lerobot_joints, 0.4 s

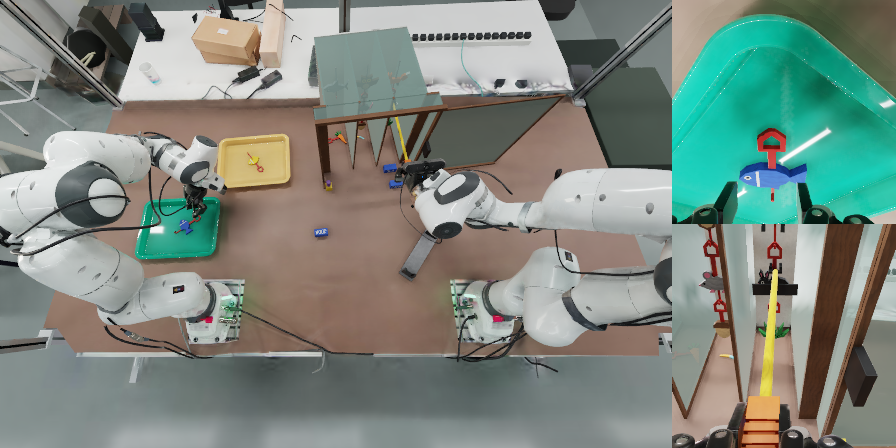R joints 70 -14 -28 -150 -112 141 130, 452 -222 249, 86 8 -51, 11 -99 3, 22. L joints 12 14 -11 -138 37 117 21, 359 640 68, -42 49 -77, -76 -65 -1, 42. Camera -33 28 1051, 32 1 -95, -1 -100 -2
{"right_j1.pos": 70.1, "right_j2.pos": -13.6, "right_j3.pos": -27.9, "right_j4.pos": -150.3, "right_j5.pos": -111.5, "right_j6.pos": 141.2, "right_j7.pos": 130.0, "right_grip.pos": 26, "left_j1.pos": 12.2, "left_j2.pos": 14.5, "left_j3.pos": -11.2, "left_j4.pos": -137.9, "left_j5.pos": 36.6, "left_j6.pos": 117.3, "left_j7.pos": 21.4, "left_grip.pos": 50}

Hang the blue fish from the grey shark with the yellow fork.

{"right_j1.pos": 70.1, "right_j2.pos": -13.6, "right_j3.pos": -27.9, "right_j4.pos": -150.3, "right_j5.pos": -111.5, "right_j6.pos": 141.2, "right_j7.pos": 130.0, "right_grip.pos": 0, "left_j1.pos": 12.2, "left_j2.pos": 17.1, "left_j3.pos": -10.8, "left_j4.pos": -137.6, "left_j5.pos": 37.9, "left_j6.pos": 119.0, "left_j7.pos": 20.0, "left_grip.pos": 50}
